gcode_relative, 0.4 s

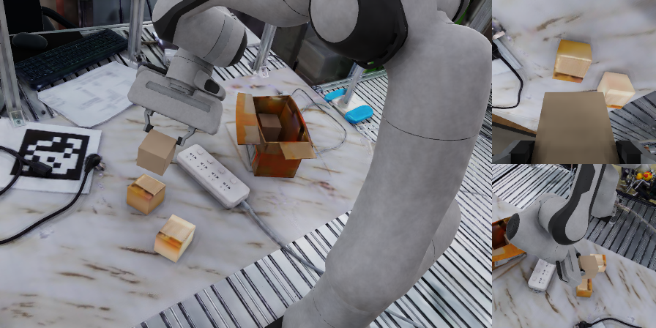R 470 105 199, -42 56 -71, -77 -63 -4, 60. Camera -90 470 815, 47 -54 -69, -56 -79 24

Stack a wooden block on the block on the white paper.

G91 G1 X-0.8 Y4.1 Z-19.9 A1.5 B1.5 C-5.2 S19.4
